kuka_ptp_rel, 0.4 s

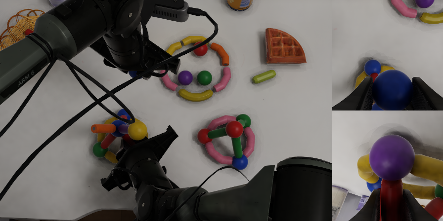R joints 77 124 -58 -94 38 -61, 220 83 49, 68 31 -67, -59 77 -25, 17. L joints -38 108 -88 0 68 -20, 316 66 177, 8 -6 -99, -32 -95 4, 33. Camera -2 4 805, 36 1 -93, 2 -100 -1

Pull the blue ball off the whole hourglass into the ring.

R: GRIP(4.6)
L: PTP_REL {A1 -0.77, A2 11.13, A3 -11.69, A4 -0.36, A5 0.07, A6 -6.45}
L: GRIP(21.4)
